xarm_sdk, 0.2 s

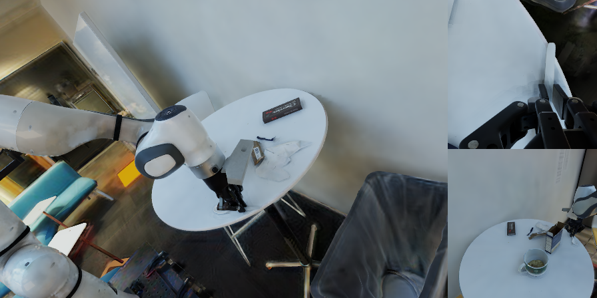R 443 -251 13, 0 0 -100, -91 -42 0, 9. Camera 243 -757 516, 39 77 -50, 60 -63 -49
arm.set_servo_cartesian([443.4, -251.2, 13.4, 180.0, -0.2, -65.0])
arm.set_gripper_position(95)

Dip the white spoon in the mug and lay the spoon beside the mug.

arm.set_servo_cartesian([442.4, -247.6, 35.6, 180.0, -0.1, -65.1])
arm.set_gripper_position(1)
